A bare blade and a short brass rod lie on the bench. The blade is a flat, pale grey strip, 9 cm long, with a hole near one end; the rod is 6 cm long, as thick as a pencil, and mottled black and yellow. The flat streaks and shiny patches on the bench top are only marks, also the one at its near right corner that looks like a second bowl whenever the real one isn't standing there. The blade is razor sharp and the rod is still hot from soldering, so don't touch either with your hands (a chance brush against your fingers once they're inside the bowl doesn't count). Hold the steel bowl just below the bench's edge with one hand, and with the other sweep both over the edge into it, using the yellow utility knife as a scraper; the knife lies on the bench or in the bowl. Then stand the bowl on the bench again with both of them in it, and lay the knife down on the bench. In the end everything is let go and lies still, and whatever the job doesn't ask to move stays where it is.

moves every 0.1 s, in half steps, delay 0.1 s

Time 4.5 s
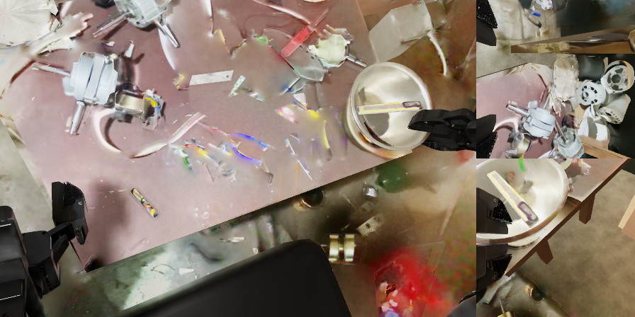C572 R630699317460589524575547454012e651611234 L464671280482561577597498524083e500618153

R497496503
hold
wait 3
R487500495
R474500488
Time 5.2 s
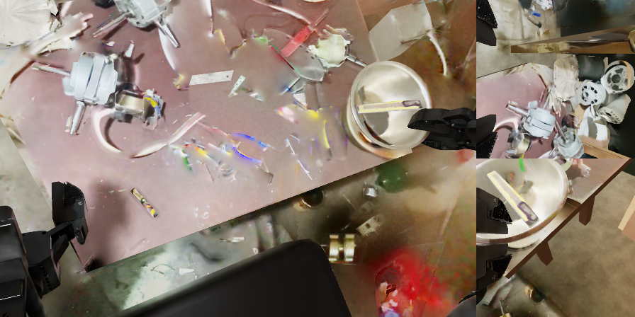C572 R629699317460588525575547454012e651611233 L464671280482561577597498524083e500618153

R446502475
R430504467
R407502458500502500490
R399500456
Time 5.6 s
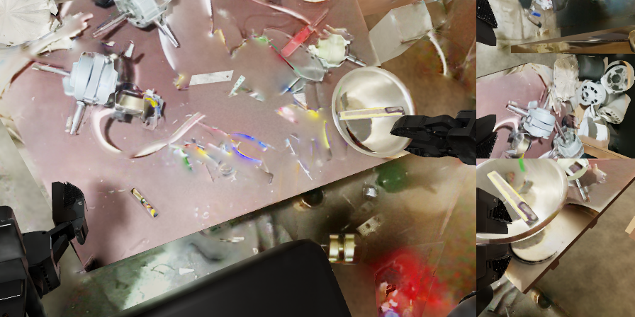C572 R618699312461589525575546453012e645615227 L464671280482561577597498524083e500618153

R389500454
R391500455502502502490e468500441
R392500453e480492444
R392502444
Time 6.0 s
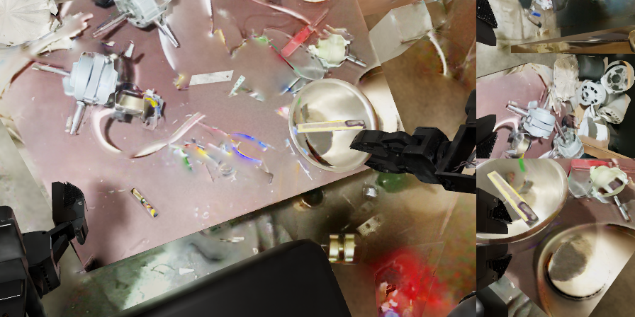C572 R598700304461588526574547452012e636618215 L464671280482561577597498524083e500618153

R397504450
R405504460500502500490e479496468
R425512470e500492484
R438520467
